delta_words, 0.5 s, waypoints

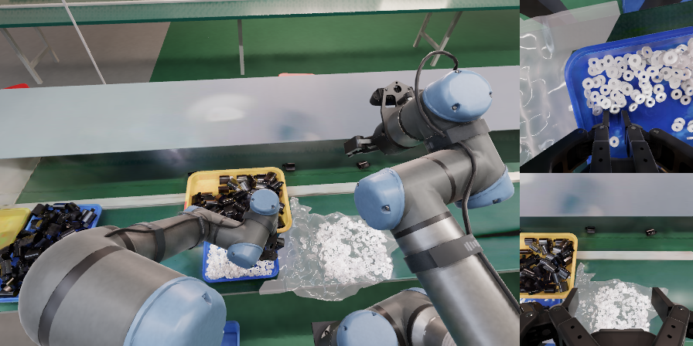R 265 495 478, -5 87 49, 100 1 9, 88. L 8 892 393, -1 100 0, -100 -1 8, 17. Camera 908, 0 77 64, 100 1 0

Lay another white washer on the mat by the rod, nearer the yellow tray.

R open 1 L left 1 down 3 near 1 tipaway 0 close 6
